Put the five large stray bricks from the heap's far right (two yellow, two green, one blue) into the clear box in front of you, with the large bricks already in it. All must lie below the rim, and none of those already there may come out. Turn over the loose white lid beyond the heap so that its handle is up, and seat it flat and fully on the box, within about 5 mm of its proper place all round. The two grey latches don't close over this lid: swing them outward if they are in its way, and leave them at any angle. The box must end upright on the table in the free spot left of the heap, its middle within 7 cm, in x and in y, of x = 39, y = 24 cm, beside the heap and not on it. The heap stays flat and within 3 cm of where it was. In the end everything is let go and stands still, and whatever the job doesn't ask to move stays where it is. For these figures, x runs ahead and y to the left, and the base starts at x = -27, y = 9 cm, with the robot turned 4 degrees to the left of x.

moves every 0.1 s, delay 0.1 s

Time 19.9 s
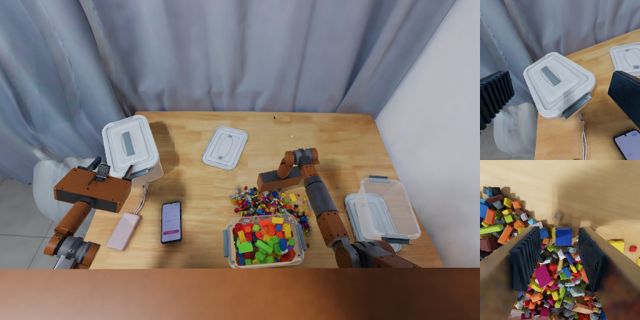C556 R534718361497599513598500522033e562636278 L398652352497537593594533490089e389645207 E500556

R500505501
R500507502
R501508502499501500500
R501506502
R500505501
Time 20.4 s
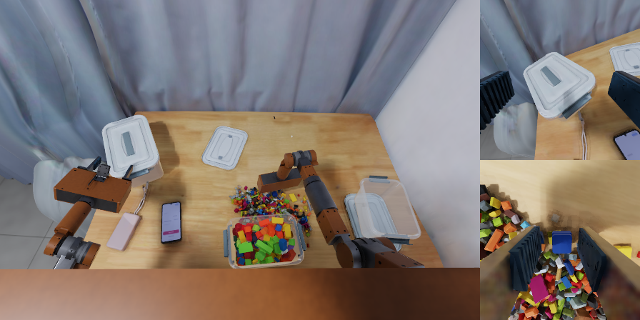C556 R535722362497599513598500521033e563635280 L398652352497537593594533490089e389645207 E500556

R500506500
R500504500
hold
hold
R500501501500500500476
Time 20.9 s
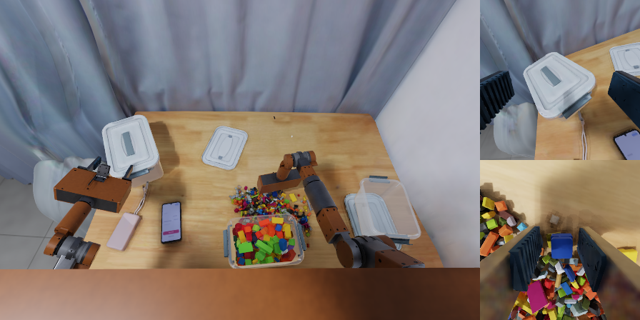C556 R535724362497599513598500521033e563635281 L398652352497537593594533490089e389645207 E500556

R500502501500500500476
R500501500500500500485
R500500500500500500494
R500500500500500500494
R500500500500500500494
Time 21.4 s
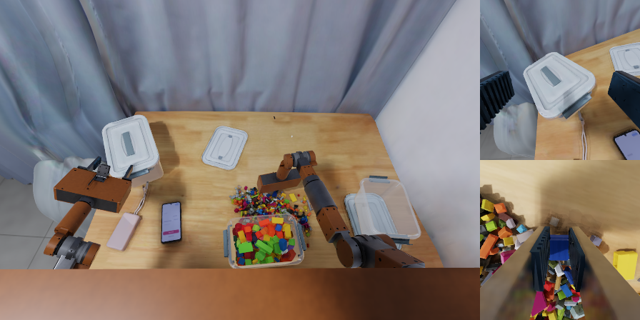C556 R535724363497599513598500521016e563635281 L398652352497537593594533490089e389645207 E500556

R500494500
R500488500
R500488500
R500490500
R500495500
hold
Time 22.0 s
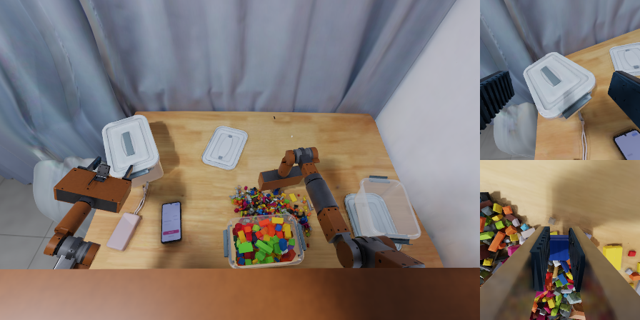C556 R535719363498599513598500521016e563635280 L398652352497537593594533490089e389645207 E500556

hold
hold
R500497499e500501497
R500489496500502500490e499503494
R499480493500505500490e497505490
R499472488500507500490e496506487
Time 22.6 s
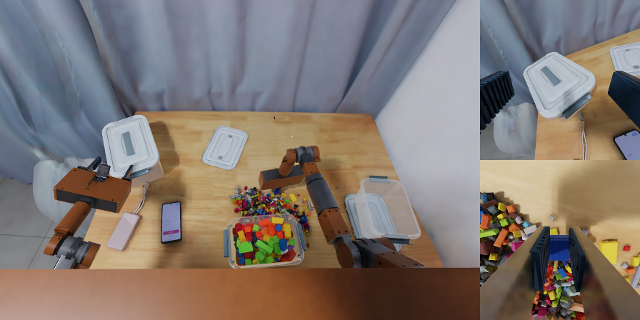C556 R536717363498599513598500520016e563636279 L398652352497537593594533490089e389645207 E500556

R499465483500508500490e495506484
R500460478499509500490e494506482
R500458474499510501490e494506482
R500459472500510501490e494506481
R500463471500509501490e494505483
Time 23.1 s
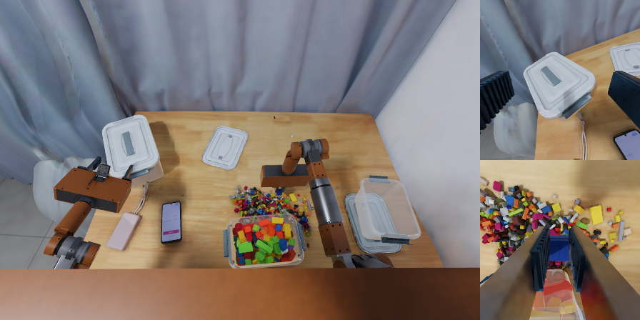C556 R536696351499599511600500502016e560639270 L398652352497537593594533490089e389645207 E500556

R499469473499508501490e495504486
R500476478499506501490e497503489
R500486487500503501490e498502493
R500495495e499501496
hold
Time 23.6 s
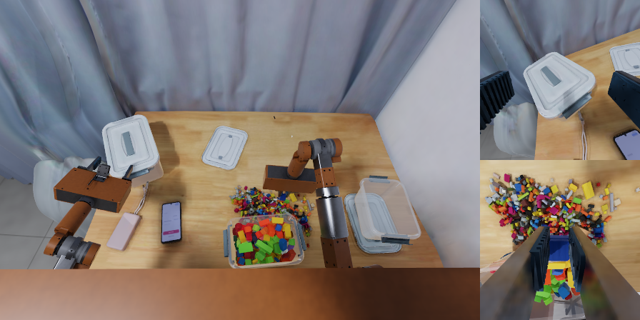C556 R536683340499599510600502491016e558641264 L398652352497537593594533490089e389645207 E500556

hold
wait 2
R501505491500501499490e501503491
R503515468499503499490e505511469
R504524439498504499490e510517443
R504525418498503498490e514516425
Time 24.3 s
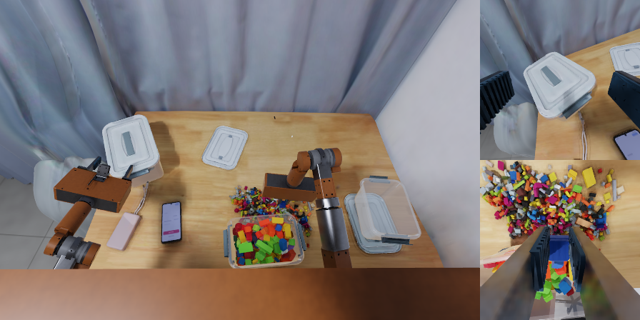C556 R536687331500600510599501488016e559643255 L398652352497537593594533490089e389645207 E500556

R501520412498503499490e515510420
R499512422497502501490e513503430
R499506448e508500455
R499502479e503499481
R500501496
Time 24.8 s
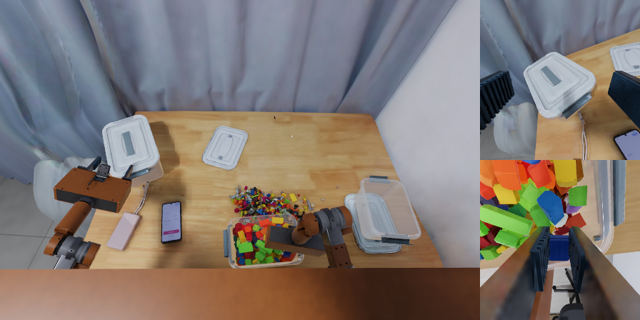C556 R537694295501600506599500484016e565647224 L398652352497537593594533490089e389645207 E500556

hold
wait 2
R500502500
R500505500
R500508500
R500509499
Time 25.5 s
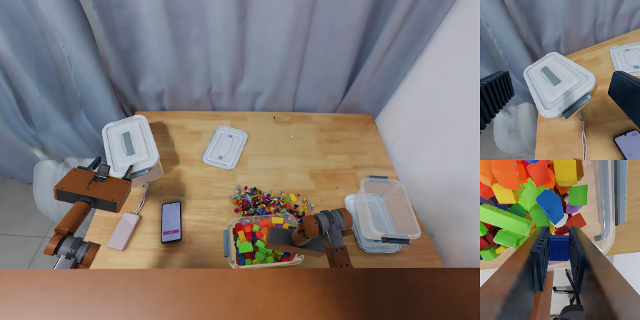C556 R537694296500600507599501484016e565647223 L398652352497537593594533490089e389645207 E500556

R501508499
R501506500
R500506500
R500506499
R500504499
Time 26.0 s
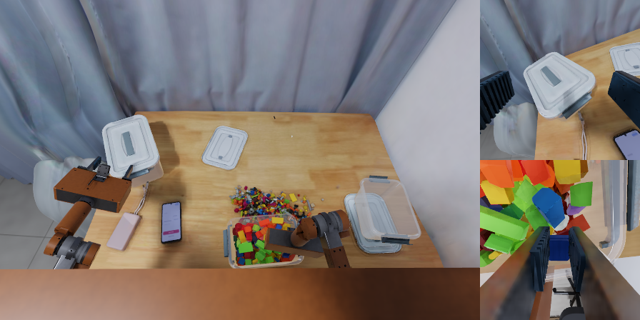C556 R537698296500600507599501484016e566647222 L398652352497537593594533490089e389645207 E500556

R500502500500501500514
R500502500500501500512
R500495500500500500513
R500488500
R500488501500500500505
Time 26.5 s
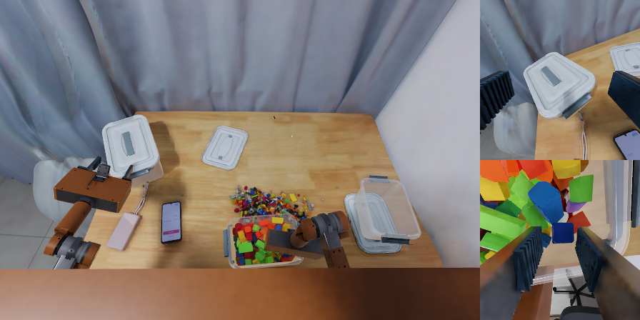C556 R537698295501600506599500483031e566647222 L398652352497537593594533490089e389645207 E500556

R500489501
R500494500
hold
hold
hold
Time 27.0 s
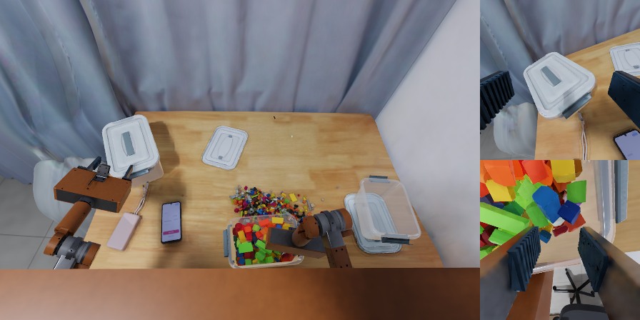C556 R537695295501600506599500483034e565647225 L398652352497537593594533490089e389645207 E500556

R502500511501501499500e500501510
R506499537501506499500e498502534
R511495566502512498500e497501562
R513486585503514498500e496495579
R511478588503514500500e496488582
R508474575502513501500e496484571
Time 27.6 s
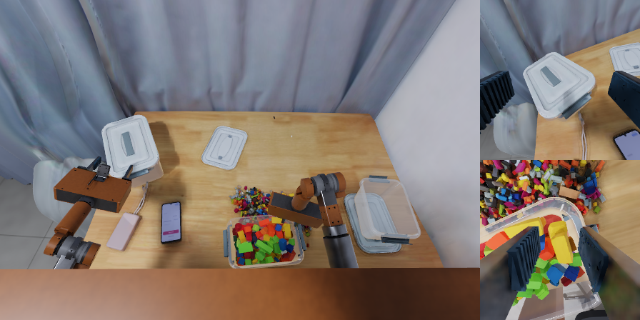C556 R542692323505600508594498467034e564646247 L398652352497537593594533490089e389645207 E500556

R504480548502508501500e497487546
R501491520e499494518
R500499504
hold
hold
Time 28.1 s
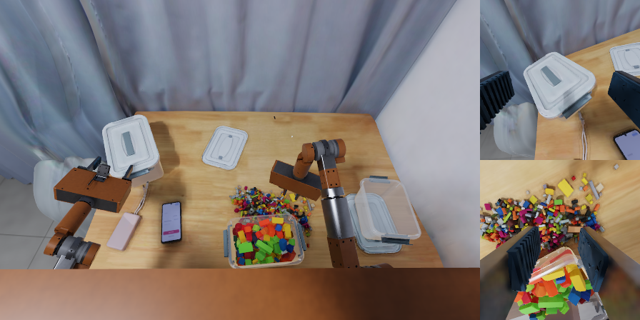C556 R543685341505599510591500458034e563642265 L398652352497537593594533490089e389645207 E500556

hold
R500503503e500499503
R501513511500502499500e501498507
R501526521500504499500e503497512
R502536527500505499500e504495516
R503542529501507499500e505494518
R504546527501507499500e506494519
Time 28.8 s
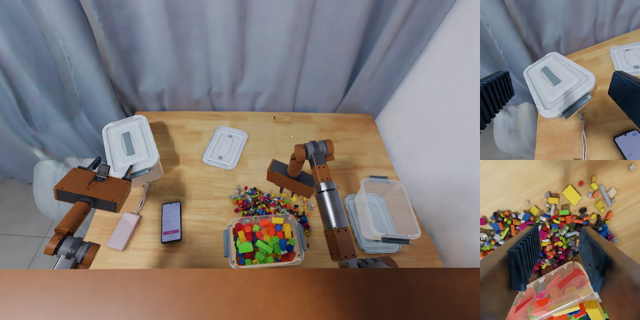C556 R543696348506599510588499453034e564641269 L398652352497537593594533490089e389645207 E500556

R506545522500507499500e506493519
R506539517500507500500e505493517
R505530512501505500500e504495512
R503518506e502497507
R501507501e501499503
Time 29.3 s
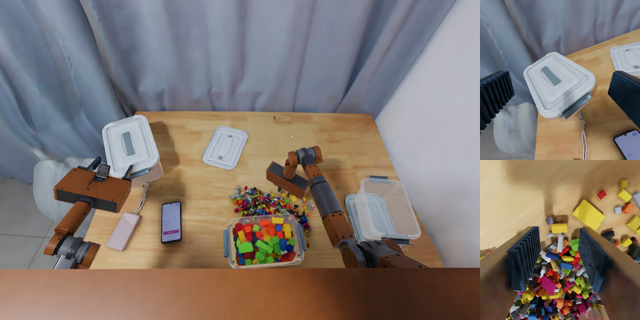C556 R545718359508599511582500442034e566637278 L398652352497537593594533490089e389645207 E500556

hold
hold
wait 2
R501504502500499501500
R502508504500497501500
R502506503
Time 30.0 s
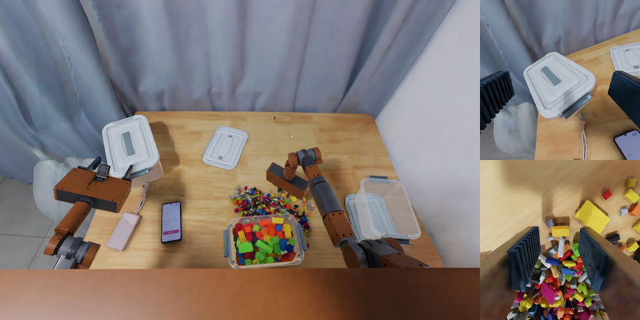C556 R545720360507599511582500443034e567637279 L398652352497537593594533490089e389645207 E500556

R502505502
R501507502
R501508501500499499500
R501506501
R500506501
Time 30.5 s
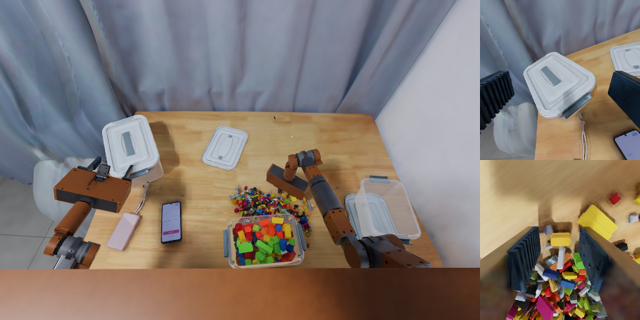C556 R546724361507599511583500445034e568637280 L398652352497537593594533490089e389645207 E500556

R500506501
R500504500
hold
hold
R500500500500500500475
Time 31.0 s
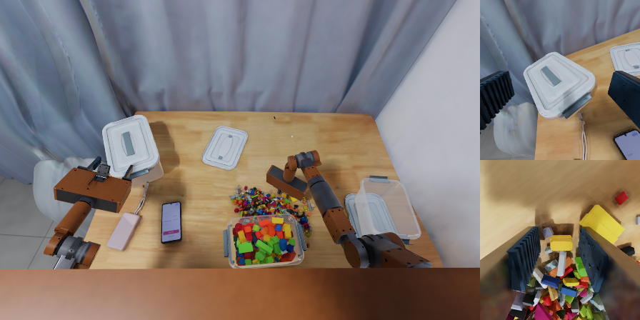C556 R546726361508599511584500445034e568636281 L398652352497537593594533490089e389645207 E500556

R500501500500500500475
R500501500500500500484
R500501500499500500494
R500500500500500500494
R500500500500500500494
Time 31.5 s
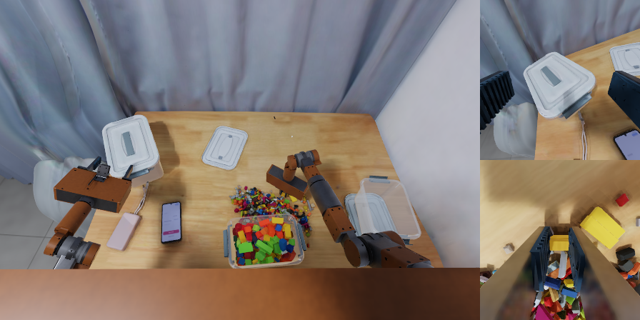C556 R546726362508599511584500445016e568636282 L398652352497537593594533490089e389645207 E500556

R500494499
R501488500
R500488501
R500490501
R500495500
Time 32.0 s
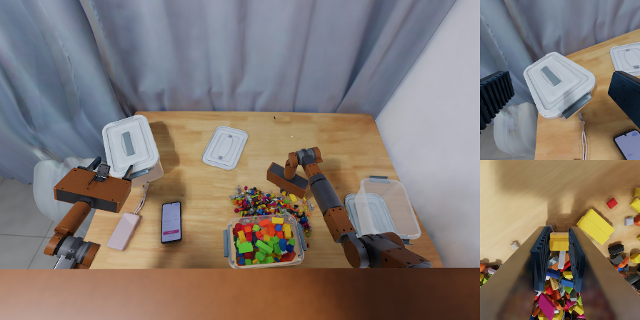C556 R546722362508599511583500445016e568636281 L398652352497537593594533490089e389645207 E500556

hold
hold
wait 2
R499496499500498500490e500501498
R495484496500495500490e499503494
R492470491499492500490e497505490
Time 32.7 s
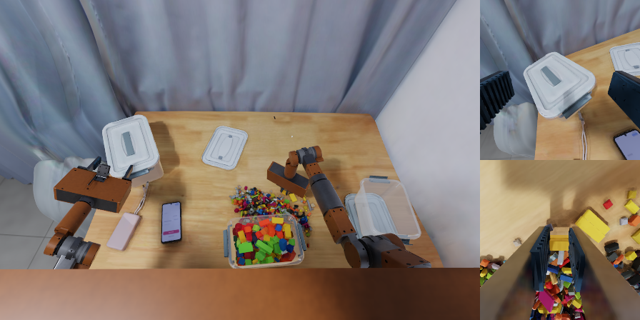C556 R546719361508599511585499447016e567637280 L398652352497537593594533490089e389645207 E500556

R488458485499488500490e496506486
R485451478499486500490e495507483
R485448472499485500490e495507481
R486450468500485501490e495507481
R488456468500486501490e496506482
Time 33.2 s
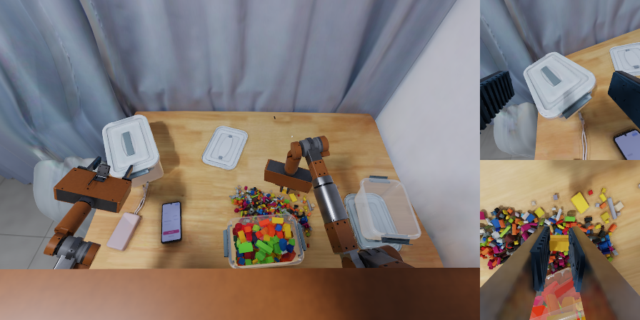C556 R540695350506599510595498469016e566640273 L398652352497537593594533490089e389645207 E500556

R492466472500489501490e497504487
R495480483500494501490e498503492
R498493493e499501497
R499499499
R500500500
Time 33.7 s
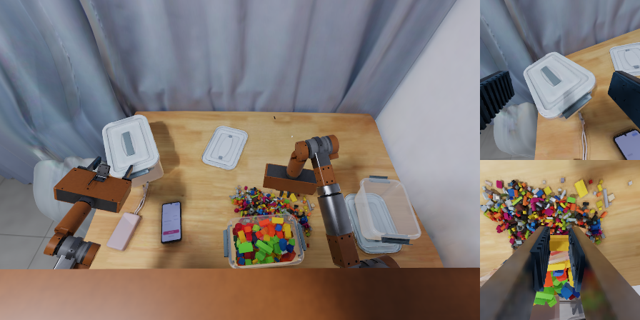C556 R537683340503599510598499482016e565642266 L398652352497537593594533490089e389645207 E500556

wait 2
R494505487500496499490e500504490
R481518456499485498490e501512465
R465528419497474498490e502517437
R455527396497469500490e502515423
R455518398497471502490e502509426
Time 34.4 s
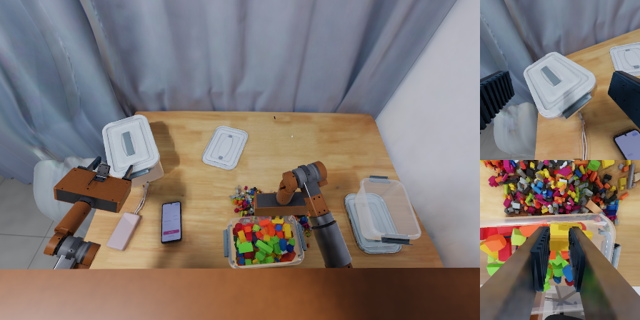C556 R527690317502600509600497509016e565646252 L398652352497537593594533490089e389645207 E500556

R469509428497481502490e501503450
R488503469498493501490e501500479
R498500494
hold
hold
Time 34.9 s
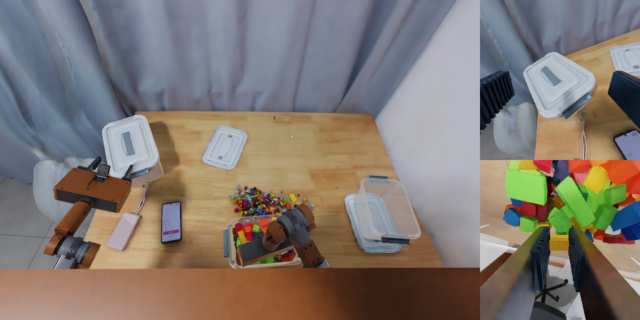C556 R516694292498600505595500532016e566648233 L398652352497537593594533490089e389645207 E500556

hold
R500503500
R500506500
R500508500
R500509500
R500509499
R501506499
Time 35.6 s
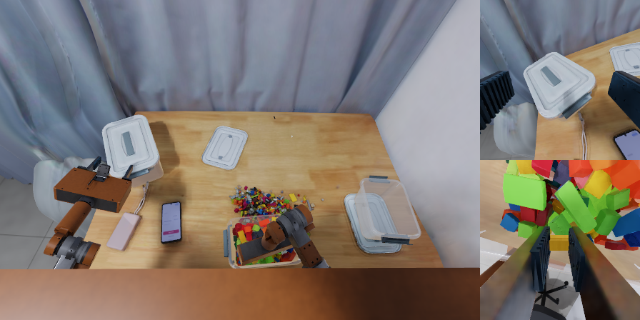C556 R516697293498600507595500532016e566648232 L398652352497537593594533490089e389645207 E500556

R500505500
R500506500
R500504500
R500502500500500500514
R500502500500500500512
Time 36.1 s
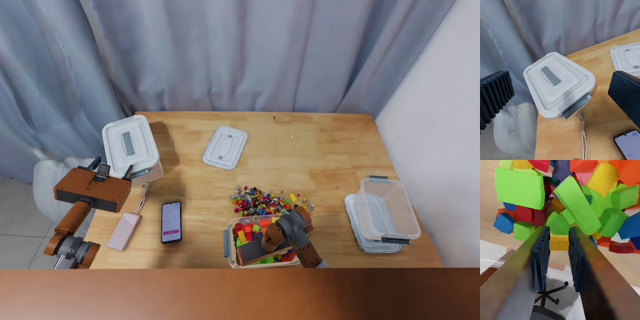C556 R516699293498600507595500532017e567648232 L398652352497537593594533490089e389645207 E500556

R500495500500500500512
R500488500
R500491500
R500493500
R500491500
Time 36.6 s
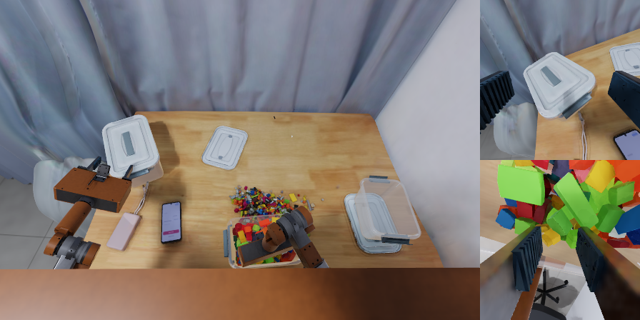C556 R517697292498600506595500532031e567648232 L398652352497537593594533490089e389645207 E500556

R499494501
R499498500
hold
hold
R504501507500499500500e502501505
R515502524499496500500e507501519
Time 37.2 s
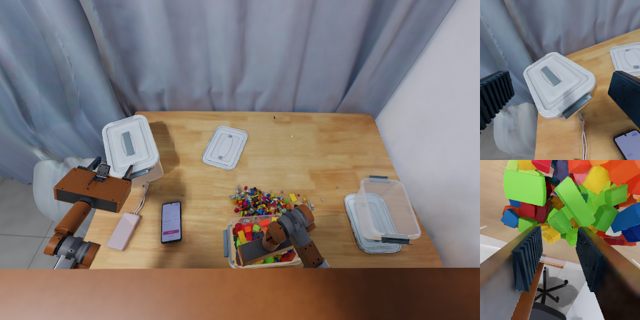C556 R517695293498600506595500532031e567648234 L398652352497537593594533490089e389645207 E500556

R528502546499492499500e512501536
R538498563500490499500e517499549
R542490572501489501500e520496556
R543483575501490503500e521492557
R539478569502491504500e519489553
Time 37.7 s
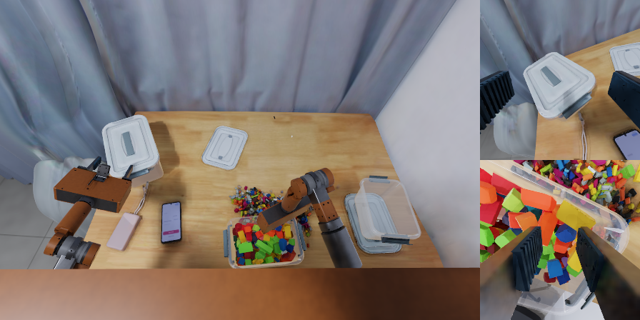C556 R532693321495600505587502549031e573647254 L398652352497537593594533490089e389645207 E500556

R530478555502492504500e516489542
R518484533502495503500e510492526
R507493513e504497509
R502499503
hold
